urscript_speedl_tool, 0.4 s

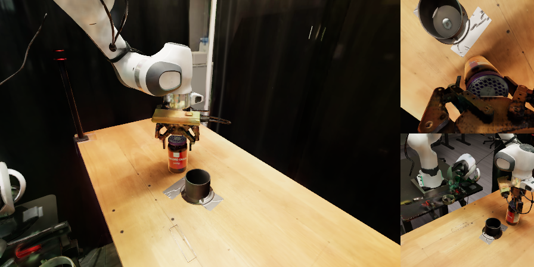R -64 386 604, -1 100 0, -100 -1 3, 89. Camera 472, 2 47 88, 100 -5 0

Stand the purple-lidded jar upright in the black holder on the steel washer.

speedl(in_tool([-0.001, 0.002, 0.000, 0.00, -0.01, 0.00]), a=5)
rq_move(114)
